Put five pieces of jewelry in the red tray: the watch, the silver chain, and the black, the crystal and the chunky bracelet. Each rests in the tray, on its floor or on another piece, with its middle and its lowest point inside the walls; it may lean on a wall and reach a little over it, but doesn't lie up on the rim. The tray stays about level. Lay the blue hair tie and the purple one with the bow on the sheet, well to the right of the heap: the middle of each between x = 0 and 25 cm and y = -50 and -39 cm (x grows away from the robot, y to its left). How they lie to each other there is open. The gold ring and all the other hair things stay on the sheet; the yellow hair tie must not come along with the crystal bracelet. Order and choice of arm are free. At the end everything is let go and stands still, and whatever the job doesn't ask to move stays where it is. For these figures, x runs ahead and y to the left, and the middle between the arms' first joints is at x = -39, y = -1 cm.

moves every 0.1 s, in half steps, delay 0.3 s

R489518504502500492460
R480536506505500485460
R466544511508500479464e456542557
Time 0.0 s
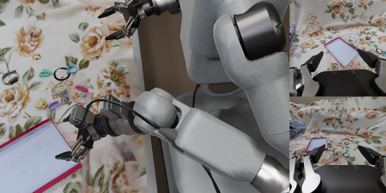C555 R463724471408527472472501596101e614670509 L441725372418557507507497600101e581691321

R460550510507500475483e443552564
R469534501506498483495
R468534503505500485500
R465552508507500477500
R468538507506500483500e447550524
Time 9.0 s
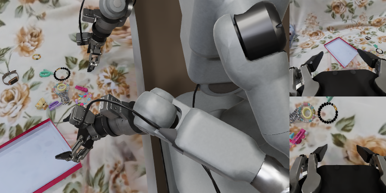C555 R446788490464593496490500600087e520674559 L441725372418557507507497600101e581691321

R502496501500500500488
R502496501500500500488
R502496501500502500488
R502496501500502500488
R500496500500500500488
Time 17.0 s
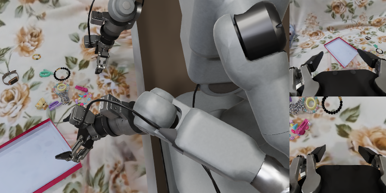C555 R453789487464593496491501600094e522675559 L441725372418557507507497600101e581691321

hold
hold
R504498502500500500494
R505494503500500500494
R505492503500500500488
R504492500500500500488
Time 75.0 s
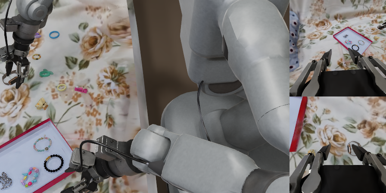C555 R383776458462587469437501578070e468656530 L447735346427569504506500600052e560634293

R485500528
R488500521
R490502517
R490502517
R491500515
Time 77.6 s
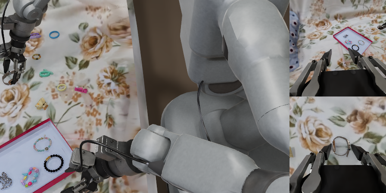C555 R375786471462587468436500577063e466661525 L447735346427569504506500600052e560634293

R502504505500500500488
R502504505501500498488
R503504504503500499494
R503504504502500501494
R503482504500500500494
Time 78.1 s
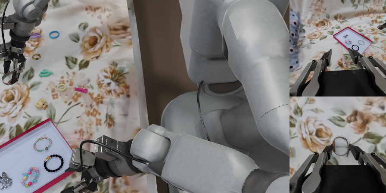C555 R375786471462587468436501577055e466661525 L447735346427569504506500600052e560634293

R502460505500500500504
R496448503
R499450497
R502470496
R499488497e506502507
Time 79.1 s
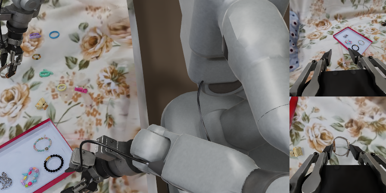C555 R375776471462587468435500576055e468655530 L447735346427569504506500600052e560634293

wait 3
R507496477
R512492455501498498500
R520486430498494499500
R519482423499494502500
R520484423500494500500
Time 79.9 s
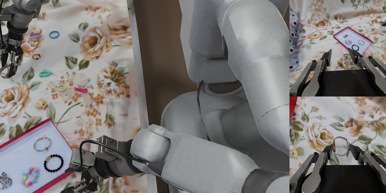C555 R376776470463587469436500577055e468656530 L447735346427569504506500600052e560634293

R514488447
R511488448497496501500
R514492442500496500500
R522490420498494499500
R514490442
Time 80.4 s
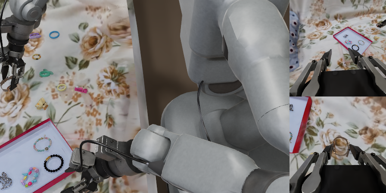C555 R380774454464587467433500574055e465655527 L447735346427569504506500600052e560634293

R513494449500496500500
R517496440500496500500
R523494418498492499500
R517498446
R514498451
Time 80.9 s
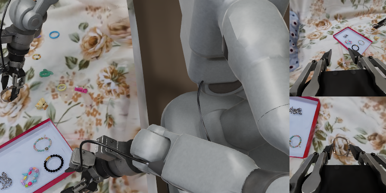C555 R384772440465587466431500572055e463656522 L447735346427569504506500600052e560634293

R516500441500496500500e483496466
R527498420498492499500e481496456
R515498450
R512498455501498503500
R514500442502496501500
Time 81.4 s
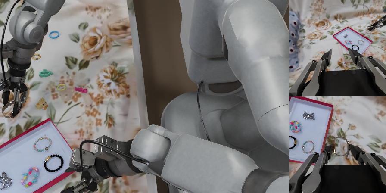C555 R389772424467587464427501569055e460657514 L447735346427569504506500600052e560634293

R527500420498492499500
R513498449
R511502457e488494464
R514502442500498500500e487494452
R520498425502492501500
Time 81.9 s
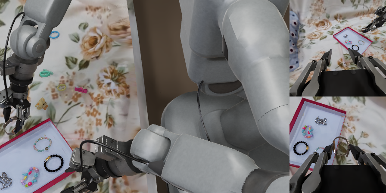C555 R393772409468587463424500565055e457658505 L447735346427569504506500600052e560634293

R508498455
R504516469
R504532473
R511534468500498500500
R507526477
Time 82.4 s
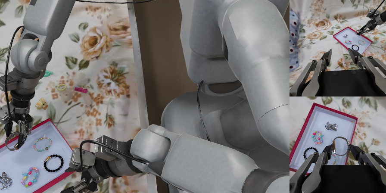C555 R397772396469587462423500563055e455659495 L447735346427569504506500600052e560634293

R502520486
R500520491
R499520497
R499518502
R499516502
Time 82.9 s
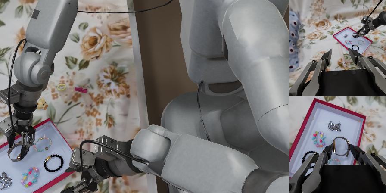C555 R399779390470587462422500563055e456663489 L447735346427569504506500600052e560634293

R501516498
R501516498
R501512498
R498506499
hold
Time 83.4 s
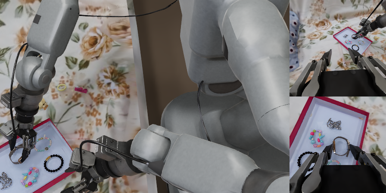C555 R398782390469587462422500563055e457665487 L447735346427569504506500600052e560634293

hold
hold
hold
R500500500500498500514
R500500500500498500514
R500500500500500500511
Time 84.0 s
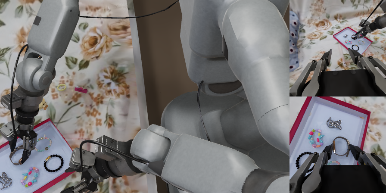C555 R398784390470587462422500563055e457666486 L447735346427569504506500600052e560634293

hold
hold
hold
hold
R500480500
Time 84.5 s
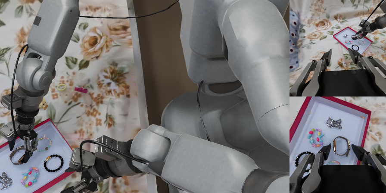C555 R399784390470587462422500562068e457666487 L447735346427569504506500600052e560634293

R500464500
R501436503
R505420504
R518414517
R535418530
R544434538
R547442537
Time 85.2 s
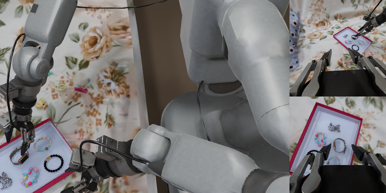C555 R399771392469587462423500563068e455659493 L447735346427569504506500600052e560634293

R537458530
R526470519e500456524
R516484508e496464505
R504494506
hold
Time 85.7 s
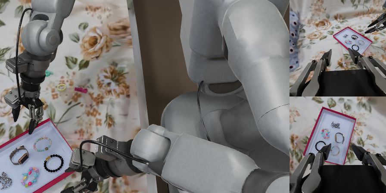C555 R407758402470587462422501563068e456650508 L447735346427569504506500600052e560634293

hold
hold
hold
hold
hold
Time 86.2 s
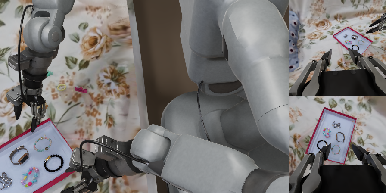C555 R408756402470587462422500563068e455646508 L447735346427569504506500600052e560634293

hold
hold
hold
hold
hold
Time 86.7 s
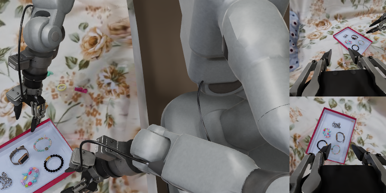C555 R409756402470587462422500563068e455646508 L447735346427569504506500600052e560634293

hold
hold
hold
hold
hold
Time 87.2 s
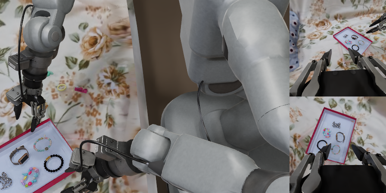C555 R409756402470587462422500563068e455646508 L447735346427569504506500600052e560634293

done
